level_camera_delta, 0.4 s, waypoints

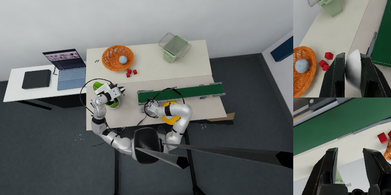R 24 852 260, -9 76 64, -94 -28 21, 30. L -155 682 272, 64 47 61, 44 42 -79, 13. Camera 987, -1 95 30, 100 1 0

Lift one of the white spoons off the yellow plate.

R552518484474528513501 L471487486497491498487
